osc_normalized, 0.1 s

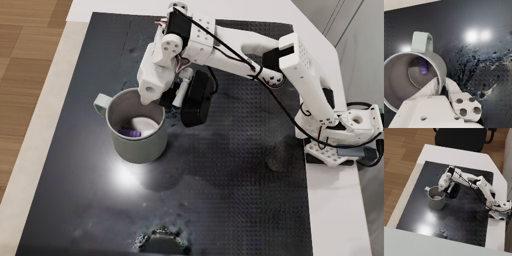R 297 -17 101, 32 -1 -95, -18 -98 -5, 6. Camera 210 260 526, 3 -45 -89, -100 -6 0

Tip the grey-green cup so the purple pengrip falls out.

[-0.001, 0.002, -0.010, 0.000, -0.005, 0.000, 1.00]
